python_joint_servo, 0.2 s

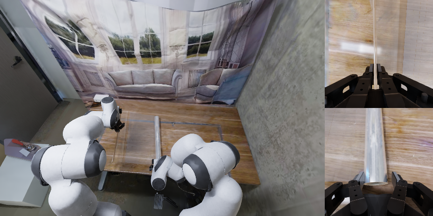R joints -5 18 38 -152 -128 146 103, 361 -12 28, 61 4 -79, 9 -100 2, 51. L joints -1 7 7 -128 2 136 -47, 537 318 183, 1 4 -100, 13 -99 -3, 6. Camera -54 -47 1145, 66 4 -75, 8 -100 2
right.servo_j([-0.082, 0.321, 0.666, -2.652, -2.235, 2.544, 1.796])
right.gripper.move(0.051)
left.servo_j([-0.012, 0.116, 0.121, -2.237, 0.026, 2.368, -0.819])
left.gripper.move(0.006)

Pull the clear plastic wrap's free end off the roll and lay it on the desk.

right.servo_j([-0.075, 0.330, 0.679, -2.638, -2.234, 2.536, 1.823])
left.servo_j([0.021, 0.246, 0.115, -2.187, -0.044, 2.428, -0.701])
left.gripper.move(0.000)
